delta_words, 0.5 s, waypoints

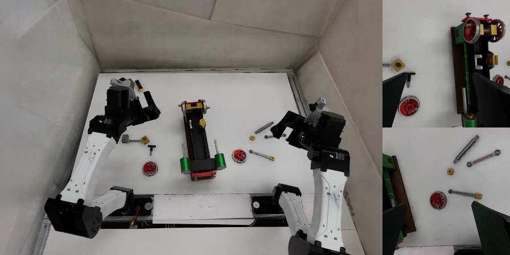R 340 702 393, -10 59 80, 91 38 -16, 95. L -177 703 477, 24 62 75, 92 -38 3, 95. Camera 953, 0 86 51, 100 0 0

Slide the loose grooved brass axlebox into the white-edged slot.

R left 2 down 25 near 15 ccw 3 tipleft 5 L left 35 down 68 near 30 tipnear 1 ccw 6 tipleft 5
